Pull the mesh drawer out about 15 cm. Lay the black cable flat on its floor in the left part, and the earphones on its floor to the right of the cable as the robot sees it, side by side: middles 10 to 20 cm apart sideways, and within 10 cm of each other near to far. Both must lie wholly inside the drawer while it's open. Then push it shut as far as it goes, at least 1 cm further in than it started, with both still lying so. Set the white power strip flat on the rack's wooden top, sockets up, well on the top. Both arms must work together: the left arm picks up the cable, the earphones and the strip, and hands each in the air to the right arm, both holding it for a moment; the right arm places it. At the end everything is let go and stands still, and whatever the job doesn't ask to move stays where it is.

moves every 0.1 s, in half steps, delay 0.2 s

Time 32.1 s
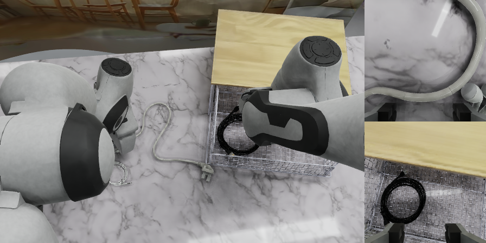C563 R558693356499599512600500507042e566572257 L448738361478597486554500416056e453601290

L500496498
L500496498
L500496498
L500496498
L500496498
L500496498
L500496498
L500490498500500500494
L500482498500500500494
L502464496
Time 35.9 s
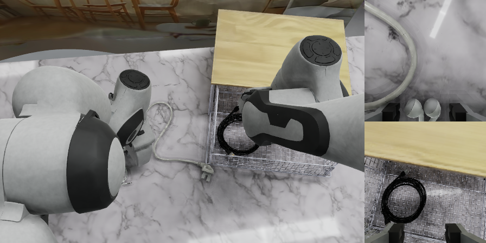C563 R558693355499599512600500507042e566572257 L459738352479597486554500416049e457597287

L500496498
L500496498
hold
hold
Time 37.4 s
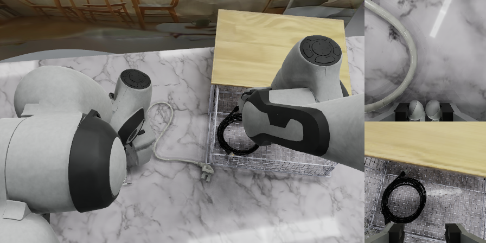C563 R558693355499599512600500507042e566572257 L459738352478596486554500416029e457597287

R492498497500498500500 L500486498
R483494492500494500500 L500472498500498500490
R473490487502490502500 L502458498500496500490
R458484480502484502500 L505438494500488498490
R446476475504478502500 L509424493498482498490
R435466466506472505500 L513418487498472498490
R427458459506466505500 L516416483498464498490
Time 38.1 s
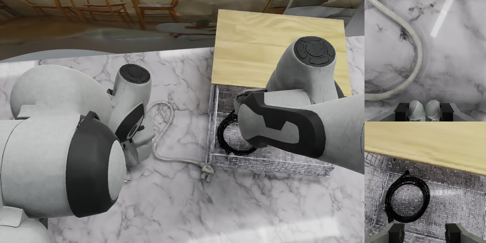C563 R554693354499599512599500511042e565572256 L459731353478596485558500418029e457594284

R424450453508464505500 L516420479498456498490
R422448451507462507500 L516424477496452498490
R422448449505462507500 L516430477496450498490
R425450447505462507500 L516432479496450498490
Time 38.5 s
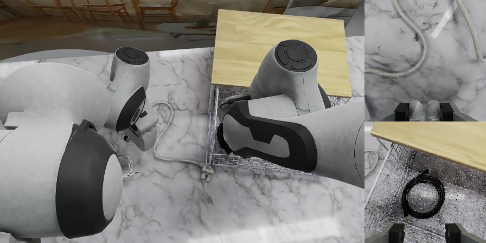C563 R542689351496599514597500526042e565571252 L461719353482596479574499432029e458589278

R425452447504462504500 L516436483496448498490
R425452447504462504500 L515438487496448498490
R425454447503462506500 L517440492496448498490
R424454449503462506500 L517442494498448498490
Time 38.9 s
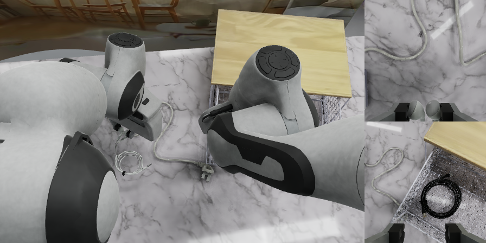C563 R530685345492598516591500542042e566570246 L463710350488595473589498454029e458584273

R424458449503464506500 L517446494498448498490
R422462449503464506500 L515448493498448498490
R420468448501464508500 L515450491496448498490
R418472448501464508500 L513452493496446498490
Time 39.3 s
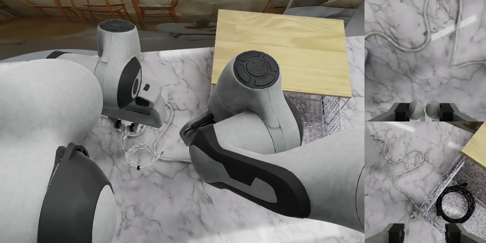C563 R518680340489598517582499557042e567570243 L466702349496595469598497480029e458582269

R420476450501464508500 L509456493496448496490
R426478455501466508500 L507462495498452496490
R441478464499474508500 L500470496498462496490
R450478473501478508500 L498474496500466498490
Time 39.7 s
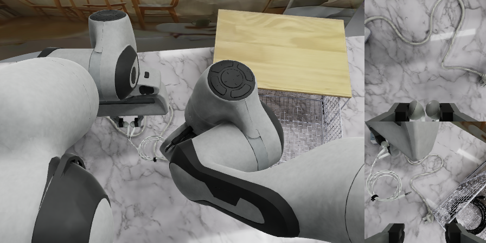C563 R506679334486598517571498570042e567570241 L469695348506594467600496507029e458580265

R458478480501482508500 L499478494498468498490
R459480482499482510500 L499480494498470498490
R465482485499486508500 L497484494500476496490
R469484487499486508500 L497486494500480496490
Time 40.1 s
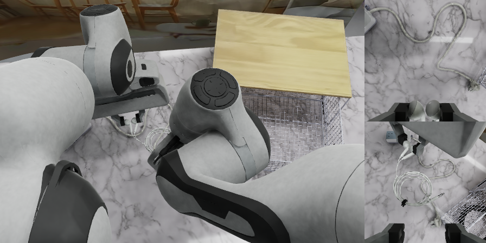C563 R500678331484597516565498576042e566570241 L471692348511594468597496523029e458579263

R471484489499488508500 L495486491500482498490
R471486491499488508500 L495488491500482498490
R471486491499490508500 L493488489500482498490
R473486491499490508500 L493488489500484498490
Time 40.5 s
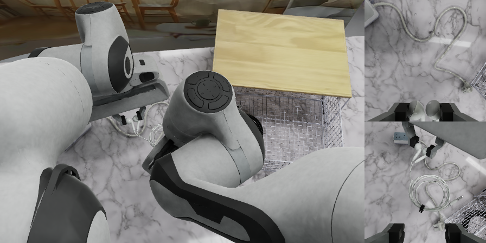C563 R497678329483597516561498579042e566570241 L472690348514594469595496531029e458578262

R472488493497490508500 L493490489500484498490
R478490496497492508500 L491492489500488498490
R482490498497494506500 L491496489500492498490
R486492499497496506500 L489498489
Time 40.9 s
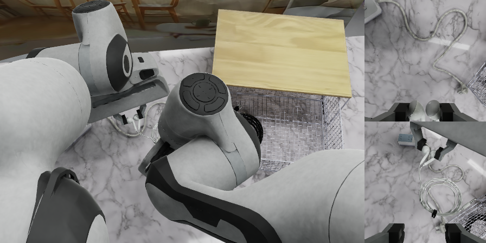C563 R495677328482597516559498581042e566570241 L472689348516594470593496537029e458578261

R488492499497496506500 L489498491
R488492499497496506500 L489498491
R488492499497496506500 L491498493
R488492499498496504500 L492498495
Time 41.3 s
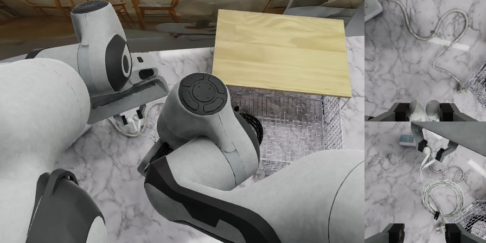C563 R494677328481597516558498581042e566570241 L472689347517594469592496539029e458577261

R492494499
R496498500
L504502502
L504502502
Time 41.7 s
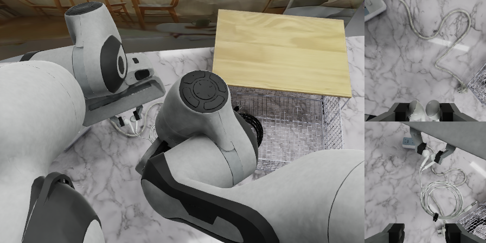C563 R493676328479597515557499582042e565570241 L470688346518594470591496540029e457577260

L504502502
L502502504
L500502504
L498502504
